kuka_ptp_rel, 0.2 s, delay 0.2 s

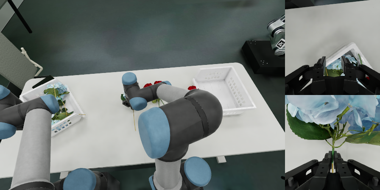R joints -164 -76 120 -133 -90 17, 427 12 77, -1 0 -100, -2 -100 0, 4. L joints -160 -108 124 -106 -90 204, 279 492 229, 0 0 -100, 8 100 0, 34. Camera -99 -19 976, 57 -4 -82, -9 -100 -2

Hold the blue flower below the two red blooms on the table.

R: GRIP(0.0)
L: PTP_REL {A1 -4.97, A2 -0.75, A3 1.30, A4 1.49, A5 -2.59, A6 -17.91}
L: GRIP(36.0)
